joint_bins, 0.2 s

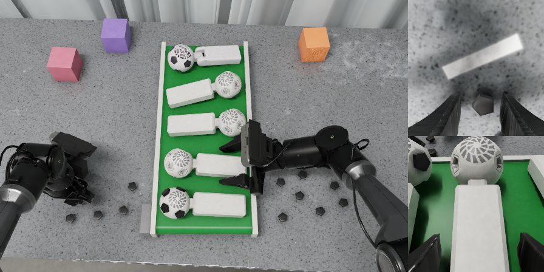R joints 12 101 -61 73 62 -113, 301 -32 61, 2 84 -54, 100 -1 1, 68. L joints -5 84 -51 -1 62 17, 242 301 19, 2 -1 -100, -38 -92 0, 38. Camera -1 0 850, 42 2 -91, 3 -100 -1

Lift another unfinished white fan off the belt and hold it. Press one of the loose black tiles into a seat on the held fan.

128 128 128 128 128 128 174 128 128 128 128 128 128 93
